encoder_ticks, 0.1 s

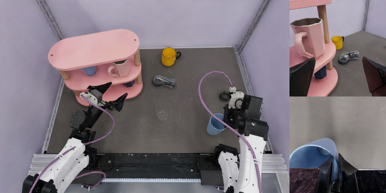R joints -17 38 43 -61 -12 -13, 158 -325 156, 58 3 -81, 2 -100 -2, 7. L joints -18 38 11 45 20 -4, 262 162 271, 76 -59 28, -61 -79 -2, 88. Camera -165 10 960, 49 4 -87, 1 -100 -4
1858,2475,2543,1351,1915,1896,7,1848,2481,2170,2556,2274,1998,88

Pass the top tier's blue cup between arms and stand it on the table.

1815,2463,2440,1418,1885,1858,0,1999,2639,2175,2750,2362,1943,89
